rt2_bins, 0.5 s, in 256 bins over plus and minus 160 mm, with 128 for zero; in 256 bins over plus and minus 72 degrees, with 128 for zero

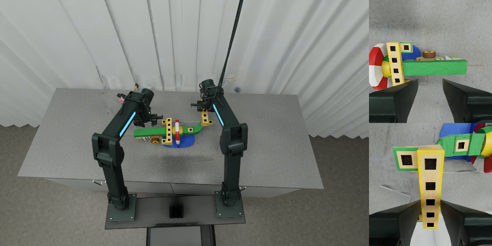R 459 -173 227, 24 7 -97, 3 100 8, 31. L 362 137 248, -1 -1 -100, 0 100 -1, 39. Camera -93 -45 1137, 46 -1 -89, -3 -100 -1

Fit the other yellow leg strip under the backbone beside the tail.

0 94 164 131 122 129 131 210 128 128 128 128 128 128 137
